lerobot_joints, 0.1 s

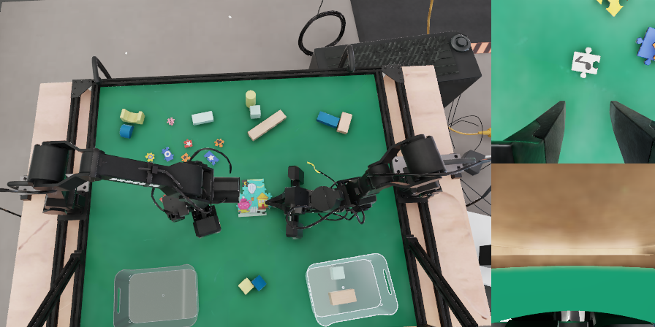R joints 11 116 21 68 15 8, -25 -74 10, 10 90 -43, -99 12 0, 0. L joints -3 114 77 -54 -1 162, -21 103 31, 1 0 -100, 97 25 1, 32. Camera -204 -12 971, 29 0 -96, -5 -100 -1
{"right_j1.pos": 11.2, "right_j2.pos": 116.2, "right_j3.pos": 21.1, "right_j4.pos": 68.4, "right_j5.pos": 15.2, "right_j6.pos": 8.0, "right_grip.pos": 0, "left_j1.pos": -3.2, "left_j2.pos": 113.7, "left_j3.pos": 76.6, "left_j4.pos": -53.6, "left_j5.pos": -0.7, "left_j6.pos": 162.0, "left_grip.pos": 40}

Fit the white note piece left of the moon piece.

{"right_j1.pos": 11.4, "right_j2.pos": 116.3, "right_j3.pos": 20.9, "right_j4.pos": 67.3, "right_j5.pos": 15.3, "right_j6.pos": 7.9, "right_grip.pos": 0, "left_j1.pos": -4.6, "left_j2.pos": 108.7, "left_j3.pos": 68.3, "left_j4.pos": -50.1, "left_j5.pos": -0.7, "left_j6.pos": 170.6, "left_grip.pos": 41}
